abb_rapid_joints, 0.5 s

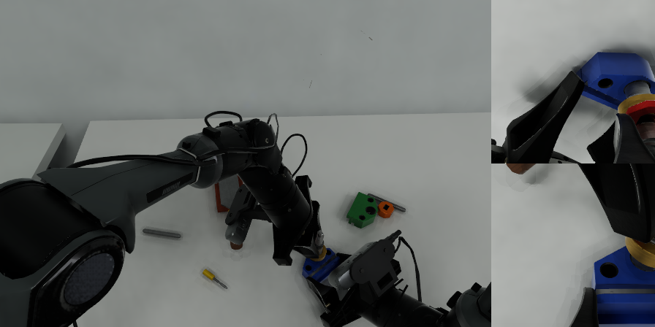R joints 38 118 -21 2 -63 0, 293 -83 18, 71 50 -50, 58 -81 1, 60. L joints -36 124 -94 -31 57 -91, 320 -55 63, -12 -44 -89, 95 -32 3, 25. Camera 25 29 580, 67 2 -74, -2 -100 -5
T_ROB_R: MoveAbsJ [38.3,117.8,-20.6,2.0,-62.9,-0.5], vmax, fine, tool0;
T_ROB_R: g_MoveTo 59.9;
T_ROB_L: MoveAbsJ [-36.2,123.6,-94.0,-31.0,56.6,-91.2], vmax, fine, tool0;
T_ROB_L: g_MoveTo 25.0;

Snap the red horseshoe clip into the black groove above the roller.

T_ROB_R: MoveAbsJ [38.2,117.8,-20.6,2.0,-63.0,-0.5], vmax, fine, tool0;
T_ROB_R: g_MoveTo 18.5;
T_ROB_L: MoveAbsJ [-38.8,125.1,-96.2,-30.6,56.3,-94.4], vmax, fine, tool0;
T_ROB_L: g_MoveTo 0.0;
